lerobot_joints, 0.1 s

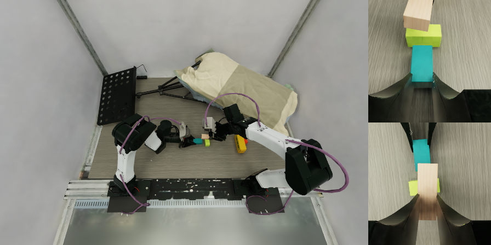R joints 25 80 44 -24 -36 -53, 243 -105 78, 12 71 -70, 99 -8 9, 24. L joints -35 119 33 68 52 16, 243 -23 17, 2 -98 -20, -100 -2 0, 26. Camera -110 13 854, 49 2 -87, -1 -100 -3
{"right_j1.pos": 25.0, "right_j2.pos": 80.2, "right_j3.pos": 44.1, "right_j4.pos": -23.7, "right_j5.pos": -35.9, "right_j6.pos": -52.6, "right_grip.pos": 28, "left_j1.pos": -35.3, "left_j2.pos": 119.0, "left_j3.pos": 32.7, "left_j4.pos": 67.5, "left_j5.pos": 52.4, "left_j6.pos": 15.5, "left_grip.pos": 30}

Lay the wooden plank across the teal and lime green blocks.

{"right_j1.pos": 28.1, "right_j2.pos": 85.0, "right_j3.pos": 46.9, "right_j4.pos": -23.8, "right_j5.pos": -35.8, "right_j6.pos": -52.6, "right_grip.pos": 0, "left_j1.pos": -35.3, "left_j2.pos": 118.7, "left_j3.pos": 32.6, "left_j4.pos": 66.0, "left_j5.pos": 52.5, "left_j6.pos": 15.3, "left_grip.pos": 0}
